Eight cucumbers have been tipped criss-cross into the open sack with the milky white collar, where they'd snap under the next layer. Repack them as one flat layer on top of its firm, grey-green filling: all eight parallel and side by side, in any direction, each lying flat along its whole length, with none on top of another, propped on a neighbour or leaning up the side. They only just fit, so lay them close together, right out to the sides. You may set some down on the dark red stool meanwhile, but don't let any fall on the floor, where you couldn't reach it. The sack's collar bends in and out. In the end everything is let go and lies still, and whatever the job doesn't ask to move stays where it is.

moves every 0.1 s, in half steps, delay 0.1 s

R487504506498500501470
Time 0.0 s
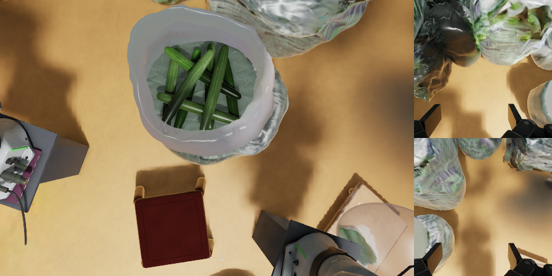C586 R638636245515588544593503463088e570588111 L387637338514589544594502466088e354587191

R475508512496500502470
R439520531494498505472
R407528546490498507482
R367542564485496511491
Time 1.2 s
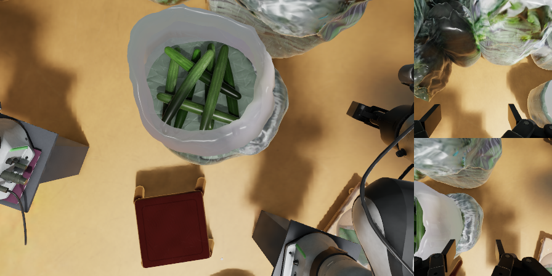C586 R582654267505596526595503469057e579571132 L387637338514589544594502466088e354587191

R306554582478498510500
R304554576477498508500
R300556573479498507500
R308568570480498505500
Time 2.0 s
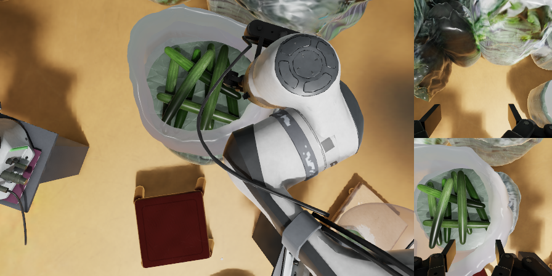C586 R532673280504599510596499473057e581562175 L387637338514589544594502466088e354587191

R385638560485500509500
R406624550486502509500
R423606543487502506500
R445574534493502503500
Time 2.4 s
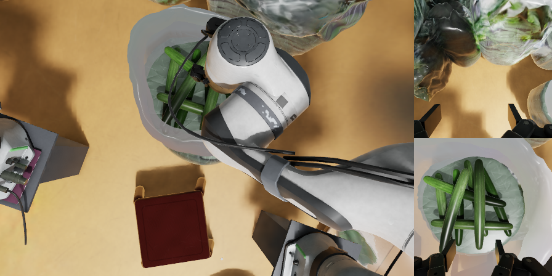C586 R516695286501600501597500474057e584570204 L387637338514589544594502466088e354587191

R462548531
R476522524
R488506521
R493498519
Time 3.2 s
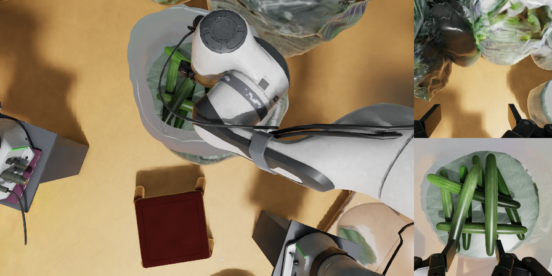C586 R511701289500600500597500474057e584576214 L387637338514589544594502466088e354587191

hold
hold
hold
hold
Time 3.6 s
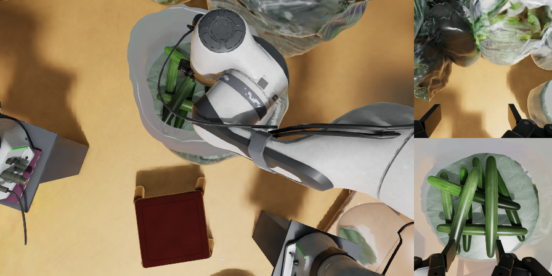C586 R511701290500600501596500474057e583576214 L387637338514589544594502466088e354587191

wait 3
R504510500
R507524501
R516560506497500495500
R522592510497500493500
R526626514497500493500
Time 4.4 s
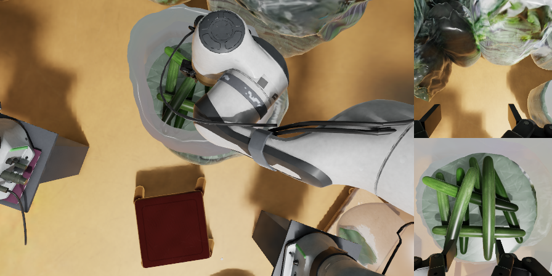C586 R514706290504600500596497474057e583579217 L387637338514589544594502466088e354587191

R526646519497500495500
R520646519496500497500
R514640520496500497500
R503612516
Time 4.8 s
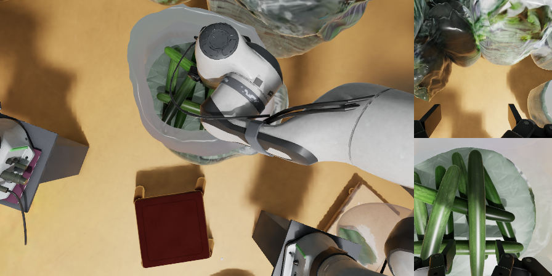C586 R520727292508600497596491474057e580587226 L387637338514589544594502466088e354587191

R494590516
R490564511
R491548509
R492534506
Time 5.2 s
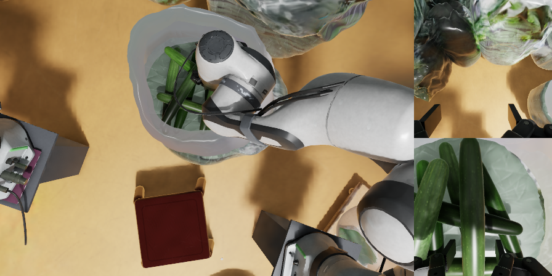C586 R521739292509599496596490474057e578594232 L387637338514589544594502466088e354587191

R494528505
R494518505
R494510505
R491504504
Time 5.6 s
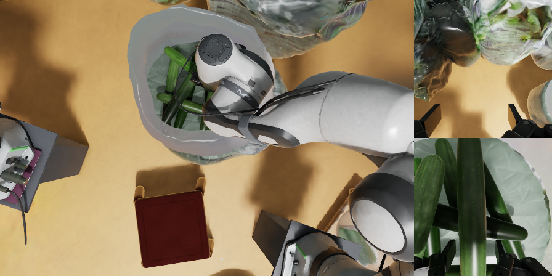C586 R521743292510599496596490474057e577597233 L387637338514589544594502466088e354587191

R491500504
R495500503
hold
R500500500501500502460
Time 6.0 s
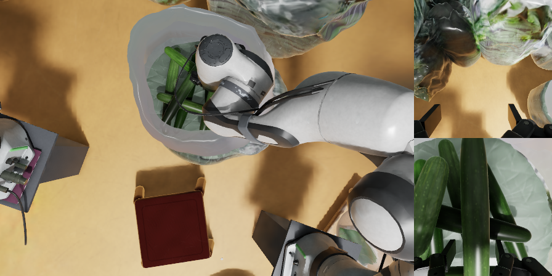C586 R520743293508600497596491474057e577597234 L387637338514589544594502466088e354587191

R501500497500500500460
R501500497500500500460
R502500495500500500460
R500500496500500500463
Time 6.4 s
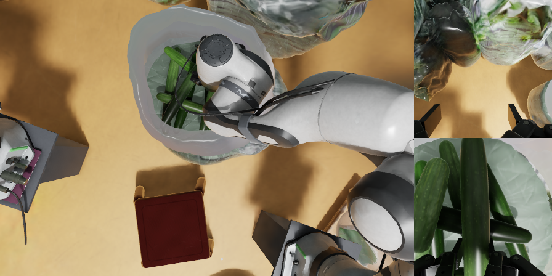C586 R520743294508600498596492474034e577597234 L387637338514589544594502466088e354587191

R500500496500500500467
R500500496500500500467
R500500496500500500467
R500500496
R500500496
R500500496
R500500496
R500500496
R500500496
R500500496
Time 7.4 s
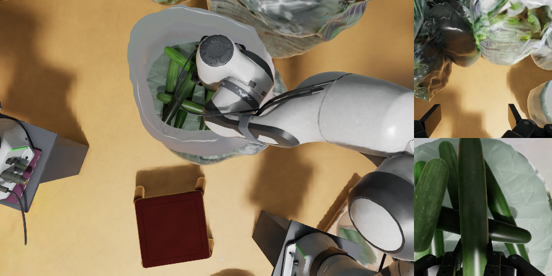C586 R520743294508600498596492474033e577597234 L387637338514589544594502466088e354587191

R500500496
R500500496
R500500496
hold
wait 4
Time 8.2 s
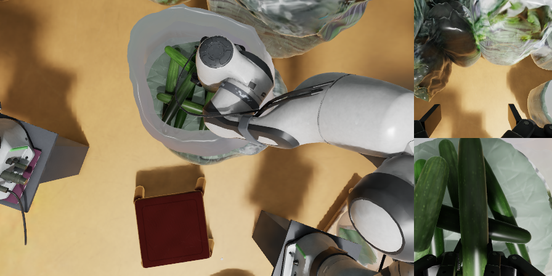C586 R520743293508600498596492474033e577597233 L387637338514589544594502466088e354587191

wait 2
R501486502
R501474502
R486444507493498503490
R469414514486498504490
R449380524465490514490
R434358538449482524490
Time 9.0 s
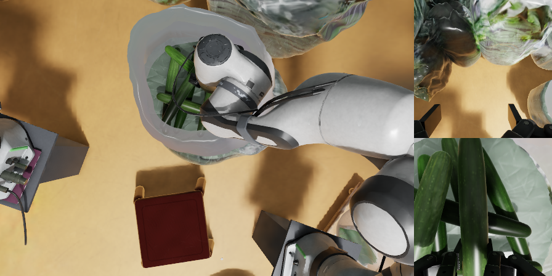C586 R518740291507600494596492474033e578596233 L387637338514589544594502466088e354587191

R437328540446478527490
R442314540454478528490
R455304526467480524490
R463298511480482518490
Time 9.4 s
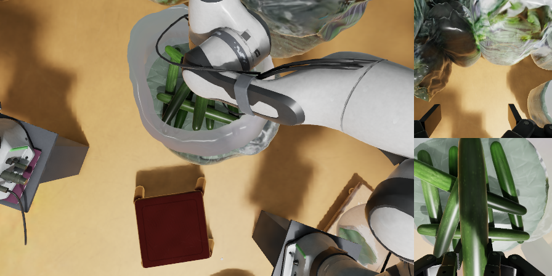C586 R510714294501596471599495485033e581594232 L387637338514589544594502466088e354587191

R467300476489484514490
R467300443495484509490
R460336395500484504490
R456376357504484503490
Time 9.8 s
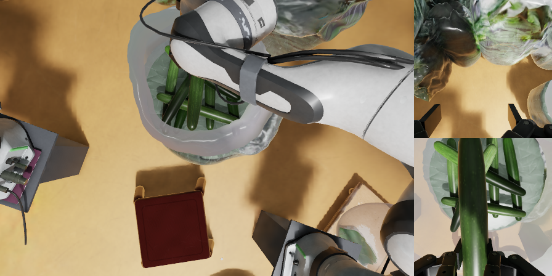C586 R503689289499595468600499491033e581587225 L387637338514589544594502466088e354587191

R455428327506486499490
R458466315508488498490
R456488315513492499490
R454494321515494500490
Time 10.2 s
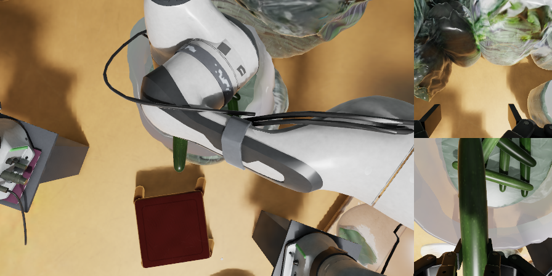C586 R495683265502595469600498499033e579576213 L387637338514589544594502466088e354587191

R451494324515496500490
R449492330517496499490
R446498333517496499490
R444508337518494500490
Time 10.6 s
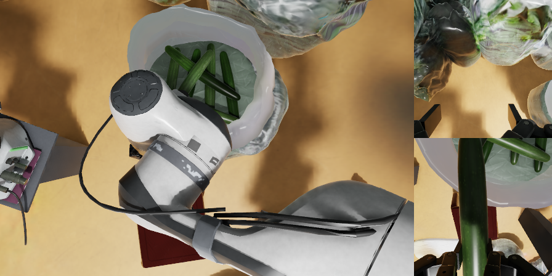C586 R486686236506596473600495504033e575569198 L387637338514589544594502466088e354587191

R443528341516494501490
R443544345516494501490
R445570358515496500490
R447588372517494499490
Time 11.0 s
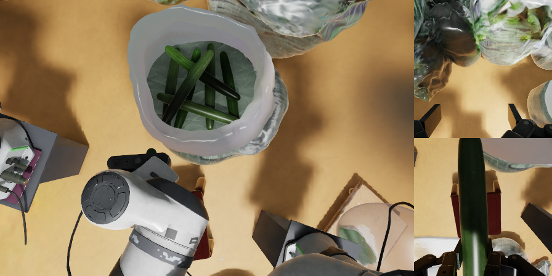C586 R479695206510598482599491507033e570567190 L387637338514589544594502466088e354587191

R447614386515494500490
R445634396511494499490
R449654414506496499490
R452668425505496497490
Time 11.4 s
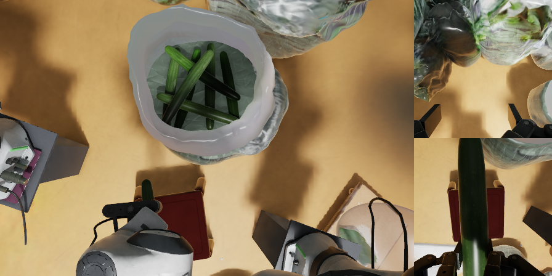C586 R476711190513599492599488510033e562572193 L387637338514589544594502466088e354587191

R453678438505496497490
R450682444507496497490
R448684449508498498490
R447684452510498498490
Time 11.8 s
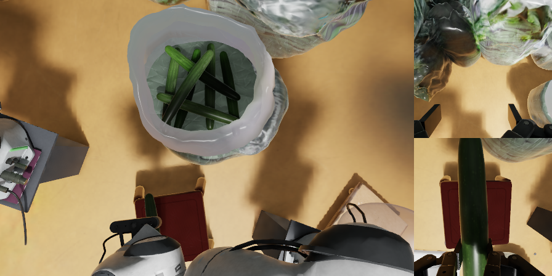C586 R477737178517599497598484513033e544585198 L387637338514589544594502466088e354587191

R451684461508498498490
R455684470508498498490
R462674485505498502490
R467664496
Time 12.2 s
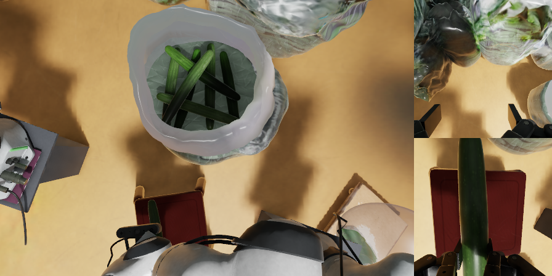C586 R477764170520598501597480514033e527603195 L387637338514589544594502466088e354587191

R469636505
R470614512
R468586513503500505490
R467568513503500505490
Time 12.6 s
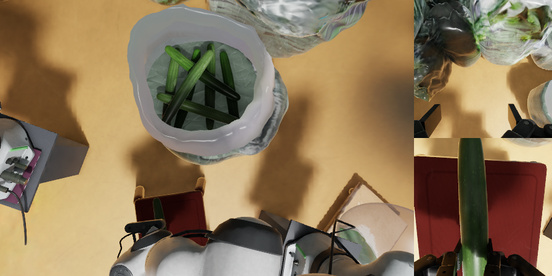C586 R479784169521598501597479514033e519619193 L387637338514589544594502466088e354587191

R465552510503500505490
R466542507503500505490
R466526507503500505490
R466516507501500506490
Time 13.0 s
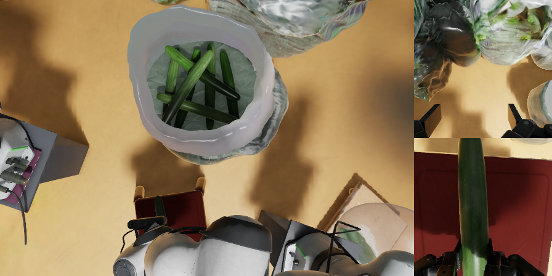C586 R479792170522598502597478513033e517626192 L387637338514589544594502466088e354587191

R466508507501500506490
R467504509501500506490
R468502508501500506490
R470502507501500506490
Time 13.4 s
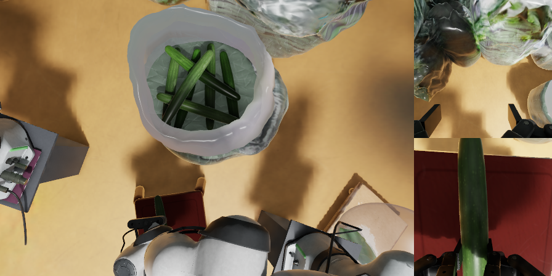C586 R478793170521598502597479513033e517627192 L387637338514589544594502466088e354587191

R475502507
R484504503
R492504502
hold
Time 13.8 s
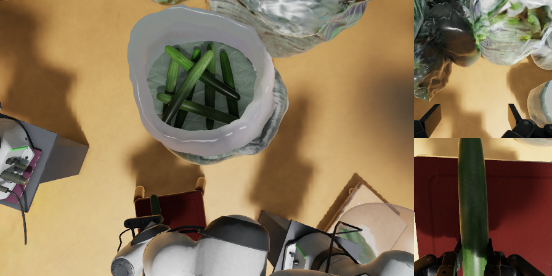C586 R475793171519598502597481513033e517628192 L387637338514589544594502466088e354587191

hold
hold
hold
hold
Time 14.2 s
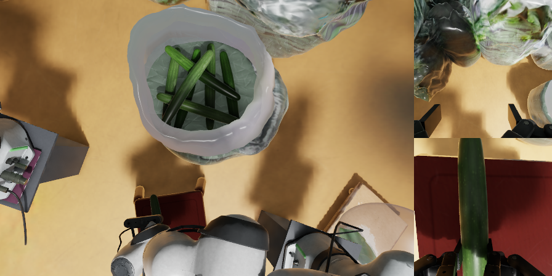C586 R475793171519598502597481513033e517629192 L387637338514589544594502466088e354587191

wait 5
R502496499500500500521
R502496499500500500521
R503496501500500500521
R503498501502500499515
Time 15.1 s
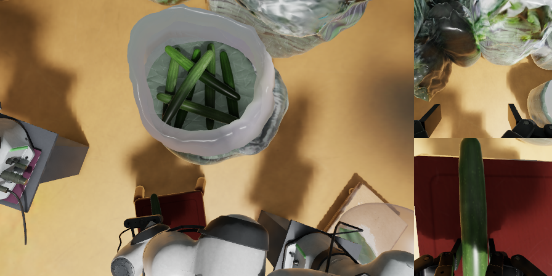C586 R474793171518598502597482513048e517629192 L387637338514589544594502466088e354587191

R503498501502500499506
R504498500
R504498500
R504498500
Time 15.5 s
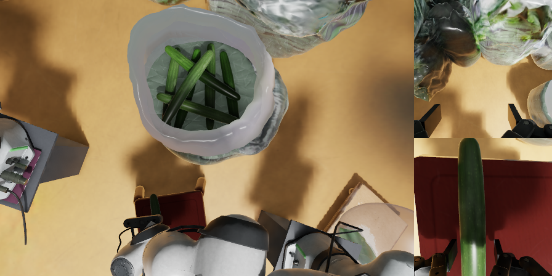C586 R474793171518598502597482513054e517628192 L387637338514589544594502466088e354587191

R504498500
R504498500
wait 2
R498486501
R496474502
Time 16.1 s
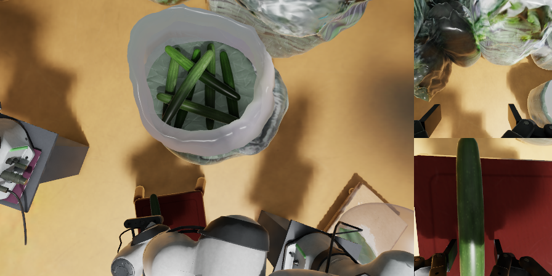C586 R475793170518598502597481513054e517628192 L387637338514589544594502466088e354587191

R490450502
R489428501
R486386502
R486352504
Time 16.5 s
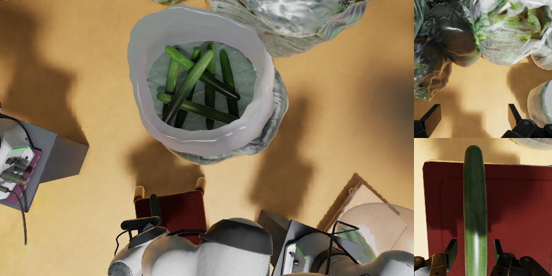C586 R472787171517599504598483514054e518622191 L387637338514589544594502466088e354587191

R493320523498506496500
R504302542497506495500
R521300569498508496500
R534306588500508496500
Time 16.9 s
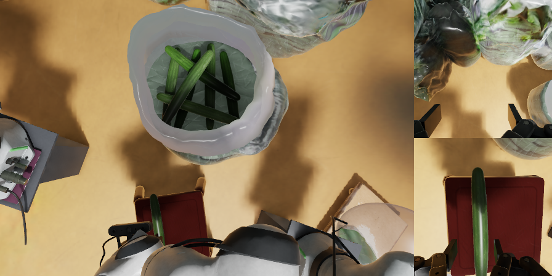C586 R468764174516599505598483510054e525606192 L387637338514589544594502466088e354587191

R544314599500510496500
R548320603498510496500
R547326606499512498500
R548330608497512499500
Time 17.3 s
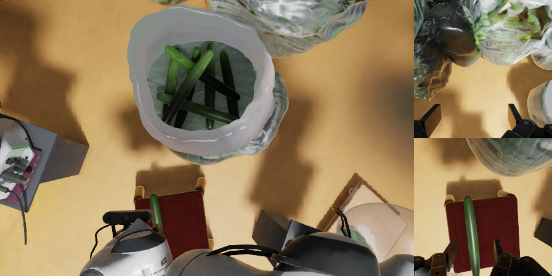C586 R471734192517598507599483502054e543584193 L387637338514589544594502466088e354587191

R549338614498512501500
R549344619496514502500
R551358628497516504500
R552370635495516504500
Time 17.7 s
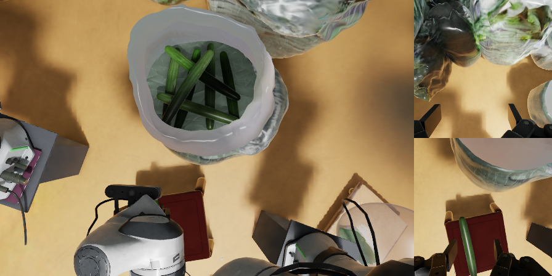C586 R478711212516598508598484492054e558572190 L387637338514589544594502466088e354587191

R553386643492518506500
R553400652490518507500
R553418661488520508500
R549430667486522509500
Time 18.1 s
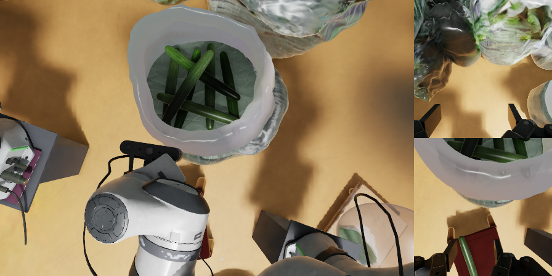C586 R487695236514599507597487481054e569567187 L387637338514589544594502466088e354587191

R544446669485522511500
R541458673484524512500
R538480676484524512500
R533502679482524513500
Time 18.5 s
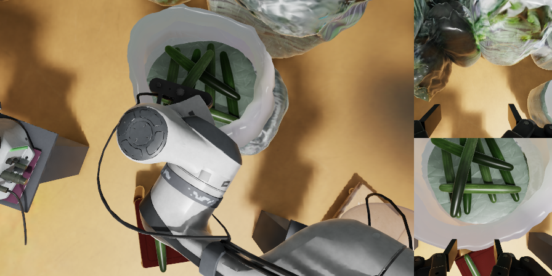C586 R497688259512599505594490468054e573567190 L387637338514589544594502466088e354587191

R520552670484526518500
R507592662489528523500
R485630624494524525500
R469652594501520526500
